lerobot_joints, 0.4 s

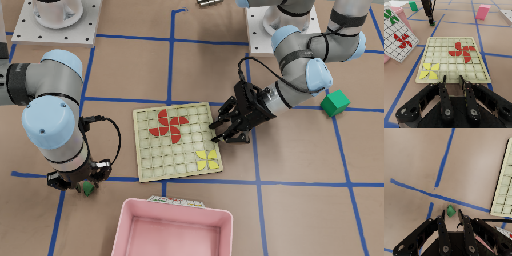R joints 95 -62 103 -131 -91 -192, 583 -190 29, 0 0 -100, -29 96 0, 40. L joints -80 -111 -141 -17 45 90, 420 125 19, 12 -70 -71, -99 -17 0, 39. Camera 866 10 817, -50 6 -87, 0 100 7
{"right_j1.pos": 95.0, "right_j2.pos": -62.2, "right_j3.pos": 102.9, "right_j4.pos": -131.5, "right_j5.pos": -90.7, "right_j6.pos": -191.9, "right_grip.pos": 45, "left_j1.pos": -79.9, "left_j2.pos": -110.7, "left_j3.pos": -141.4, "left_j4.pos": -17.0, "left_j5.pos": 45.1, "left_j6.pos": 89.8, "left_grip.pos": 44}

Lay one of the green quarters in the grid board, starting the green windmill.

{"right_j1.pos": 95.0, "right_j2.pos": -62.1, "right_j3.pos": 102.8, "right_j4.pos": -131.6, "right_j5.pos": -90.7, "right_j6.pos": -192.1, "right_grip.pos": 40, "left_j1.pos": -79.9, "left_j2.pos": -110.7, "left_j3.pos": -141.4, "left_j4.pos": -17.0, "left_j5.pos": 45.1, "left_j6.pos": 89.8, "left_grip.pos": 44}
